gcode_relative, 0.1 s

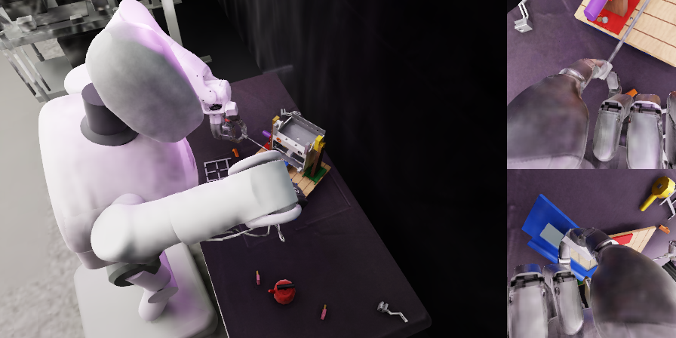R 408 -115 94, -10 14 -99, -95 29 14, 8, tips -44 -86 191, -43 -101 191, -27 -77 96, -7 -80 91, 11 -88 81. L 408 212 85, 72 -45 -54, -68 -29 -67, 6, tips -43 88 188, -44 103 189, -27 77 97, -6 80 92, 12 87 83. Camera 120 -559 1063, 22 52 -83, 92 -40 -1

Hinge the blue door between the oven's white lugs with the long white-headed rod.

T1 G91 G1 X3.3 Y8.0 Z6.9 A4.2 B1.7 C-4.8 S0.0
T2 G91 G1 X0.0 Y0.0 Z0.0 A0.0 B0.0 C0.0 S0.0
